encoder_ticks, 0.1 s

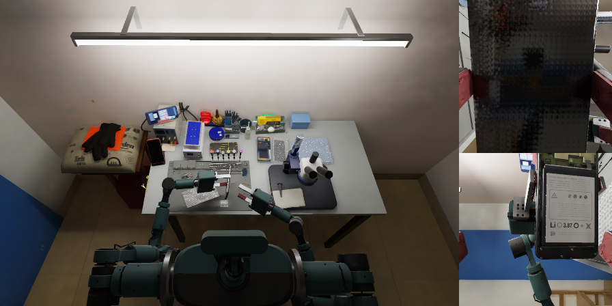R joints 96 -104 68 104 51 -45 -144, 402 -53 153, 53 85 0, 0 0 -100, 86. L joints -104 -111 101 -92 -57 74 -21, 481 15 114, 17 -97 -15, 0 -15 99, 75. Camera -124 18 1267, 55 -1 -83, -1 -100 1
3138,866,2819,3234,2632,1538,410,86,869,788,3198,1003,1403,2894,1807,75

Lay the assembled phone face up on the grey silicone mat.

3093,922,2848,3309,2676,1506,403,86,862,788,3240,1020,1488,2879,1798,34
